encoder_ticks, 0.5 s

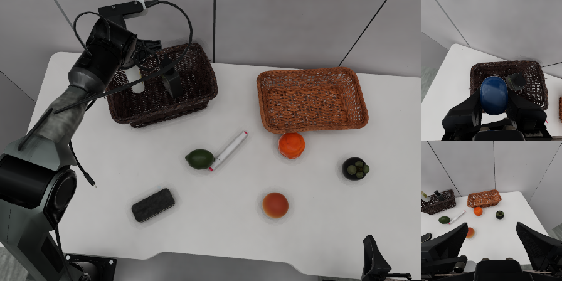R joints 1 1 -28 -1 59 7, 117 -302 280, 88 3 -48, -1 -100 -9, 100. L joints -13 114 -102 20 60 -42, 494 257 228, 45 20 -87, 37 -93 -2, 34. Camera 69 21 855, 35 3 -94, 9 -100 0
2065,2056,1725,2031,2724,2132,100,1898,3349,887,2273,2727,1568,34

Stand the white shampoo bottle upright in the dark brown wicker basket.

2065,2056,1725,2031,2724,2132,100,1909,3392,1044,2300,2510,1542,0
